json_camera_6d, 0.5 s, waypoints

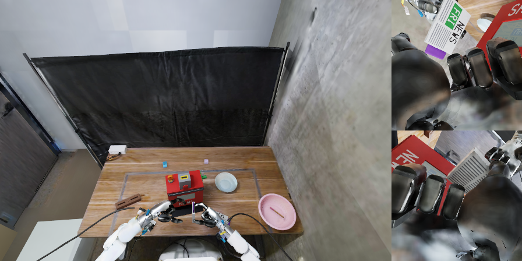R -5 481 1072, -99 -8 -12, 5 63 -78, 64, tips -3 -121 247, -4 -201 248, 13 -140 144, 30 -147 140, 45 -146 122. L -75 441 1010, 91 38 18, 13 -66 74, 85, tips -52 111 240, -53 209 241, -17 145 148, 0 151 137, 18 158 128. Camera 1340, 1 -71 -71
{"right": {"position": [-0.005, 0.481, 1.072], "rotation": [-0.141, 0.773, 0.618, 0.046, 0.629, -0.776], "gripper": 0.064, "thumb": [-0.003, -0.121, 0.247], "index": [-0.004, -0.201, 0.248], "middle": [0.013, -0.140, 0.144], "ring": [0.030, -0.147, 0.140], "little": [0.045, -0.146, 0.122]}, "left": {"position": [-0.075, 0.441, 1.010], "rotation": [-0.400, 0.651, 0.645, 0.132, -0.655, 0.744], "gripper": 0.085, "thumb": [-0.052, 0.111, 0.240], "index": [-0.053, 0.209, 0.241], "middle": [-0.017, 0.145, 0.148], "ring": [0.000, 0.151, 0.137], "little": [0.018, 0.158, 0.128]}}

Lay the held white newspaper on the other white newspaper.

{"right": {"position": [-0.004, 0.489, 1.049], "rotation": [-0.218, 0.736, 0.641, -0.053, 0.647, -0.760], "gripper": 0.021, "thumb": [-0.003, -0.121, 0.247], "index": [-0.004, -0.200, 0.248], "middle": [0.013, -0.140, 0.144], "ring": [0.030, -0.147, 0.140], "little": [0.045, -0.146, 0.122]}, "left": {"position": [-0.076, 0.441, 1.010], "rotation": [-0.402, 0.652, 0.643, 0.130, -0.654, 0.745], "gripper": 0.087, "thumb": [-0.052, 0.111, 0.240], "index": [-0.053, 0.209, 0.241], "middle": [-0.017, 0.145, 0.148], "ring": [0.000, 0.151, 0.137], "little": [0.018, 0.158, 0.128]}}
